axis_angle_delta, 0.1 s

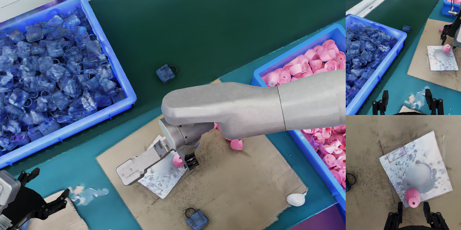R 364 -97 45, 1 1 -100, 100 7 2, 38. L 411 185 144, 41 -71 -58, -87 -50 0, 70. Camera 169 26 1011, 29 -14 -95, -45 -89 0

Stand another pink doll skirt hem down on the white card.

right position: 0.3 -1.4 2.3; rotation: -0.14 -0.68 -0.72 6.2; gripper: 3.8
left position: 0.0 0.0 0.0
